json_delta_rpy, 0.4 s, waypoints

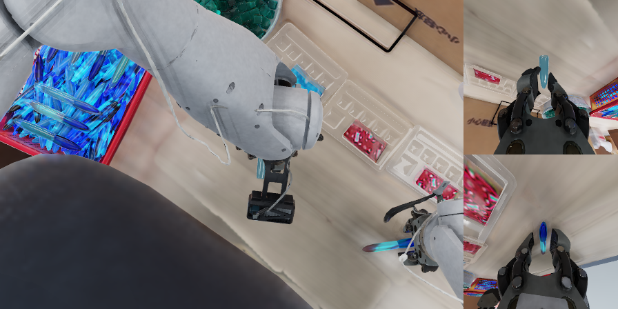R 392 -254 16, 0 -1 -100, -71 -70 0, 33. L 354 40 78, 0 0 -100, -51 86 0, 13. Camera 193 -13 972, 14 10 -98, 60 -80 0

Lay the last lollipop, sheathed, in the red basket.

{"right": {"position": {"x": -1.2, "y": 0.0, "z": -1.9}, "rotation": {"roll": -0.1, "pitch": 0.1, "yaw": 0.1}}, "left": {"position": {"x": 0.1, "y": 0.0, "z": 0.0}, "rotation": {"roll": 0.0, "pitch": -0.1, "yaw": 0.1}, "grip": 0.00}}
